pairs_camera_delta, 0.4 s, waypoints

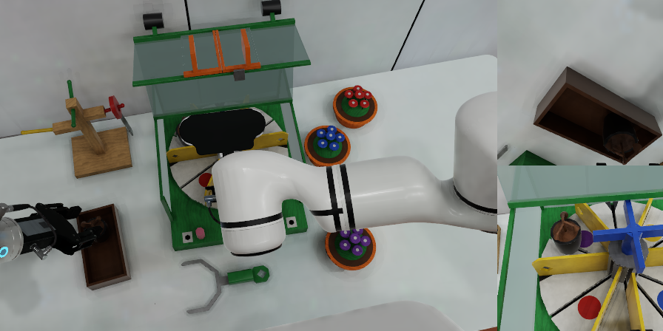R -21 36 754, -7 -1 100, 99 -13 7, 3. L -255 88 729, 36 -3 93, -76 -59 27, 42. Camera 782, 0 -43 -90

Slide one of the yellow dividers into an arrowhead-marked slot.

R: position x=-1 y=+2 z=+5 rotation rx=+2.9 ry=-0.1 rz=-0.2 grip=-3 | L: position x=+0 y=+0 z=+0 rotation rx=-0.1 ry=+0.0 rz=+0.1 grip=-1
